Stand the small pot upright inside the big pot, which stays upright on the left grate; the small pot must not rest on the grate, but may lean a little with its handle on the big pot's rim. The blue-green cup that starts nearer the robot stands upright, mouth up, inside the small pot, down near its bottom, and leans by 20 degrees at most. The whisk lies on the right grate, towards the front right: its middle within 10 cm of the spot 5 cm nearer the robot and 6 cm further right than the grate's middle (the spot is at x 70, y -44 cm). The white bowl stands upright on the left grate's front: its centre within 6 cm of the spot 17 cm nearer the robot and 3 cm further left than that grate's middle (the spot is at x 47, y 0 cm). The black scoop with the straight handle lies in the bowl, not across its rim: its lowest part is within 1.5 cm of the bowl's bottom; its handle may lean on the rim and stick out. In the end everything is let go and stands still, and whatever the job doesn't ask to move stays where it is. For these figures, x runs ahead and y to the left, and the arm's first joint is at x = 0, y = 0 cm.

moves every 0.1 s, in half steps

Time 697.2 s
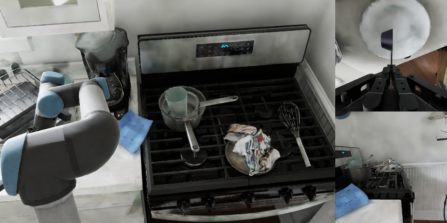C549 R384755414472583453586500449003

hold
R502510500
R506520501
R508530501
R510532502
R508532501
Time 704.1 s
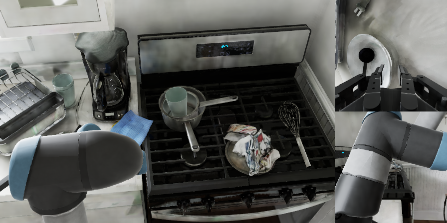C549 R405771415450585519579553469025

R496506501500500500475
R498502500500500500475
R498502500500500500489
R500502500500500500494
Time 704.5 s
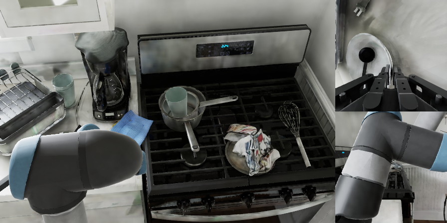C549 R404771416450585519579553469006

R500502500500498500494
R500502500500498500494
hold
hold
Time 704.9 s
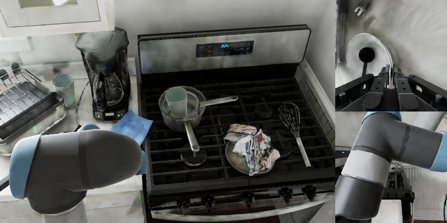C549 R404771416450585519579553470006

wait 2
R502480498
R506458499
R531434497
R553424497
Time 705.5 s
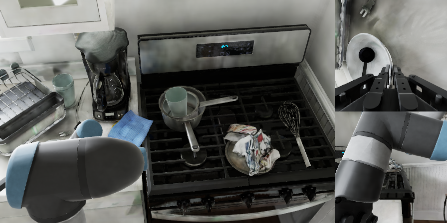C549 R407764415450585518579553470006

R578422493
R586426492
R590434493
R586436492
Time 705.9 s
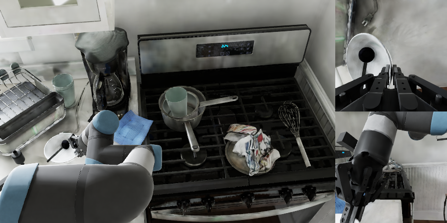C549 R422752413450585518579553470006

R570448494
R556458493
R529478497
R512486500
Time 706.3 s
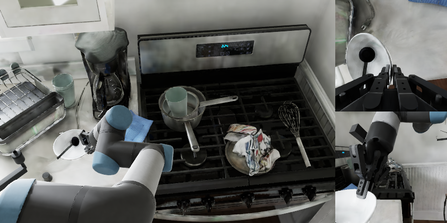C549 R431746412450585518579553470006

R500494502
R500496502
R500496502
R500496502
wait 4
R512500502500502500494
R547504508500508498494
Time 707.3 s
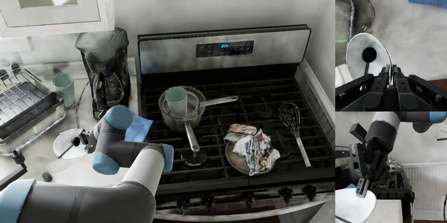C549 R431746413450585519579553470006

R599510515500516498494
R648516513501526496494
R682522504501532496494
R703526489501536496494
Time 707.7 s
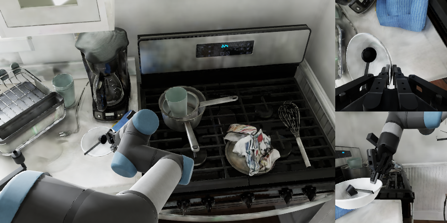C549 R458748415456585527574552458006

R709528472501536496494
R706528456500538498494
R688528442500536498494
R665528434500534498494
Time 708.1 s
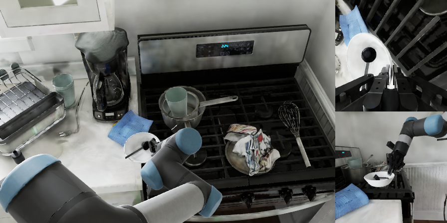C549 R494753408465586537564551442006

R633524435498528498494
R597520443498522500494
R559514463498514500494
R523508482500506500494
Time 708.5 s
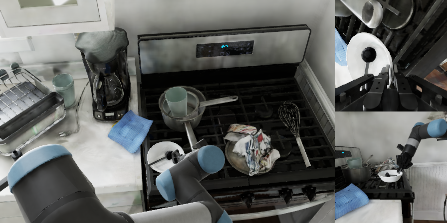C549 R511755399471586541556550435006

R505504495
R499504496
R496504497
R496504497
R498502498
hold
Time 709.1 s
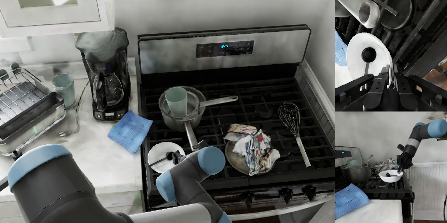C549 R511756399471586541556550435006

hold
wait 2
R500512500
R500524500
R498530500
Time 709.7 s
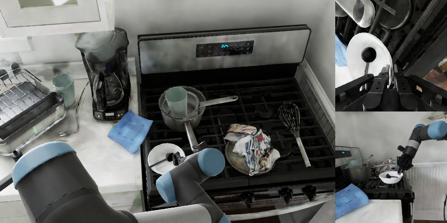C549 R511758399471586541556550434006

R498526500
R498522500
R500518500
R500512500
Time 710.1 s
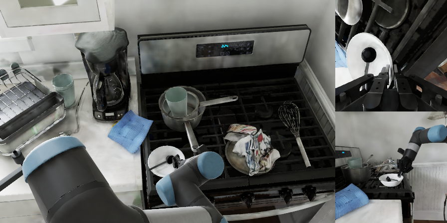C549 R511762399471586541556550434006

R500504500
R500502500500500500514
R498500500500500500514
R500502500500500500514
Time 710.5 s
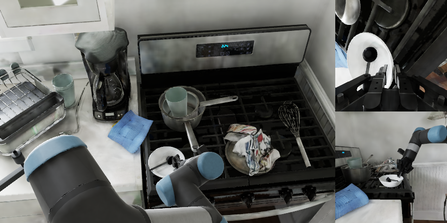C549 R511762399471586541556550434017

R500500500500500500506
hold
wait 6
R506478489
R514458480
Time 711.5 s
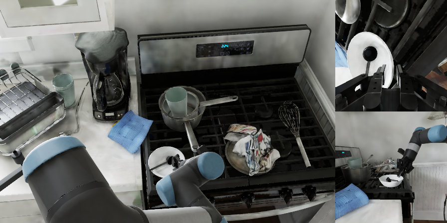C549 R512760397471586541556550434020

R521422473500500500514
R520404475500500500514
R520388479500500500531
R517388481500500498519
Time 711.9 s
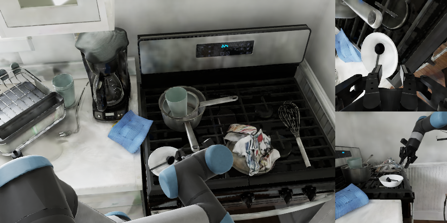C549 R515744393470586541556551434040

R514406486500500498526
R510426489500500498515
R507462495500500500509
R504482499
